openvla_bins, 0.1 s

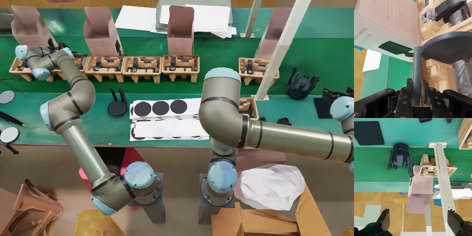R 624 -111 980, 3 -45 89, -100 0 3, 88. L -636 -391 1528, 51 -19 84, -4 97 24, 18. Camera 1217, -2 -52 -86

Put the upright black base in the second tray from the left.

128 128 128 128 128 128 255 128 129 129 128 128 128 0
